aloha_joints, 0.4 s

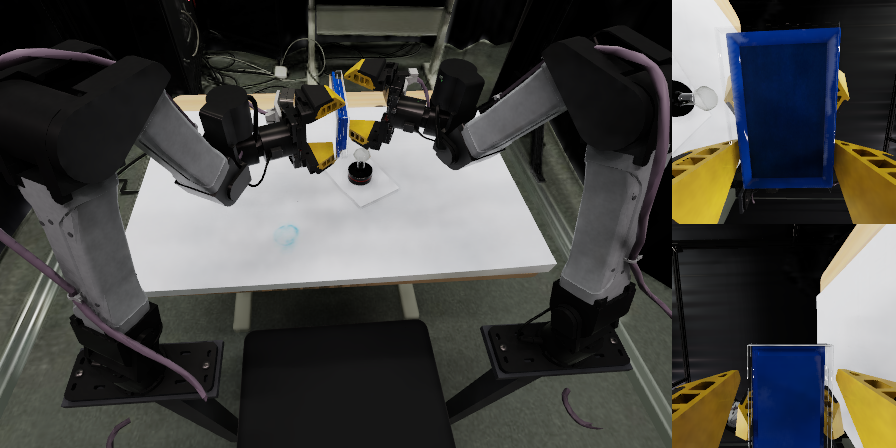R joints 22 115 53 62 -46 90, 408 -16 182, 38 93 0, -1 0 -100, 94. L joints -26 108 39 69 46 -91, 341 14 180, 31 -95 0, 0 0 100, 86. Camera -158 59 579, 59 -6 -80, -7 -100 3
[-0.449, 1.883, 0.688, 1.208, 0.807, -1.588, 0.92, 0.381, 2.005, 0.920, 1.074, -0.800, 1.571, 1.00]

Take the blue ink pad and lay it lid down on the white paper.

[-0.449, 1.883, 0.688, 1.208, 0.807, -1.588, 0.79, 0.419, 1.999, 0.919, 1.053, -0.762, 1.566, 1.00]
